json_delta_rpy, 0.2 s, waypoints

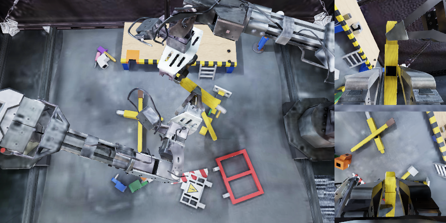R 104 -19 215, -18 8 -98, 84 -51 -20, 17. L 67 -62 198, 94 -30 -14, 5 -30 95, 22. Camera -177 20 787, 31 -1 -95, -3 -100 0

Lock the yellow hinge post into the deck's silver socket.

{"right": {"position": {"x": -0.1, "y": 0.1, "z": -0.4}, "grip": 0.00}, "left": {"position": {"x": 0.0, "y": 0.3, "z": -1.3}, "rotation": {"roll": 0.1, "pitch": 0.0, "yaw": 0.0}, "grip": 0.00}}
